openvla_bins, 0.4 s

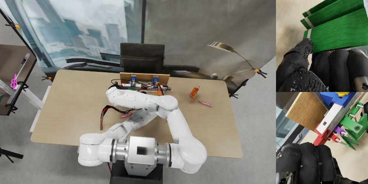R -112 -13 1207, 69 -12 71, 72 26 -65, 92, tips -72 -87 202, -63 -212 199, -21 -125 110, -6 -125 109, 8 -117 98. L -30 55 1349, -79 27 54, 5 -86 51, 12, tips -7 135 201, 0 150 192, -19 123 108, -9 124 93, 8 116 92. Camera 1262, 2 -50 -86

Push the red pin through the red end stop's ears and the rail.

128 128 128 128 128 128 250 128 128 128 128 128 128 128 128 128 128 128 128 128 128 128 143 123 118 129 129 129 38 128 128 128 128 128 128 128 128 128 128 128 128 128 128 128
